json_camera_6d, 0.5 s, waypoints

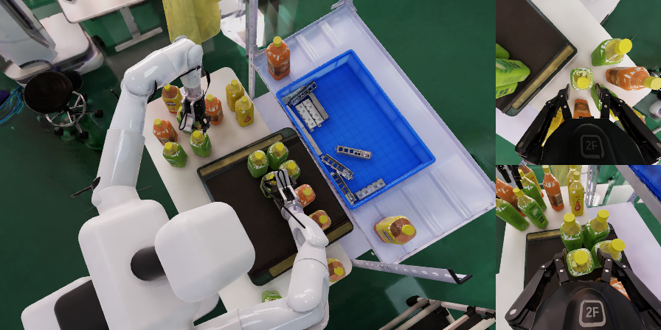R 104 41 1232, -20 -46 86, 96 -27 8, 65. L -218 -145 1303, -7 50 87, -96 -27 7, 58. Camera 1446, 0 -27 -96
{"right": {"position": [0.104, 0.041, 1.232], "rotation": [-0.199, -0.843, -0.500, 0.959, -0.271, 0.077], "gripper": 0.065}, "left": {"position": [-0.218, -0.145, 1.303], "rotation": [-0.267, 0.826, -0.497, -0.961, -0.268, 0.071], "gripper": 0.058}}

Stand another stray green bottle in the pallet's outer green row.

{"right": {"position": [0.104, 0.042, 1.234], "rotation": [-0.195, -0.847, -0.494, 0.961, -0.266, 0.077], "gripper": 0.066}, "left": {"position": [-0.222, -0.129, 1.330], "rotation": [-0.262, 0.824, -0.502, -0.962, -0.263, 0.069], "gripper": 0.009}}
